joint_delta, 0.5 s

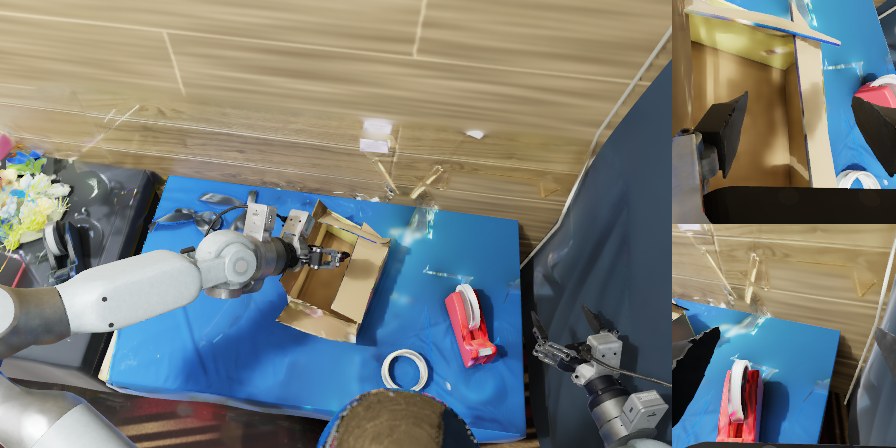R joints -97 62 71 134 41 -33 -25, 416 -328 253, 92 28 -27, 28 -96 -3, 92. L joints 127 33 -82 -112 -134 16 -15, 518 85 175, 44 -54 -72, -33 -84 43, 68. Camera 42 53 1181, 47 3 -88, 10 -99 2

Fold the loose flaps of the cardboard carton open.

L551548503539515458521432
